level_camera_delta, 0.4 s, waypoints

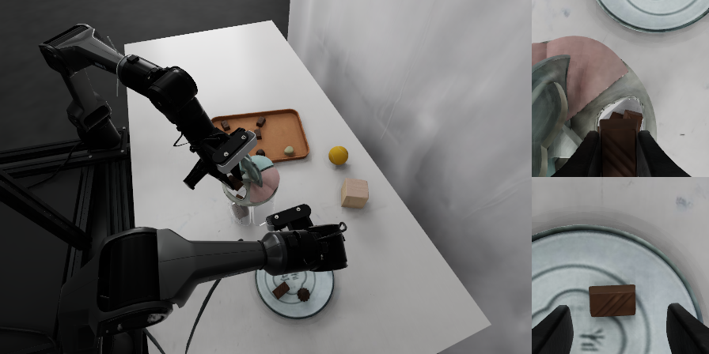R 78 610 216, -5 95 30, 93 -7 36, 53. L -70 499 337, 38 91 -19, -62 10 -77, 19. Camera 681, 0 82 57, 100 0 0

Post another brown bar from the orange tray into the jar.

R503498501502498500501 L503496501501500500488
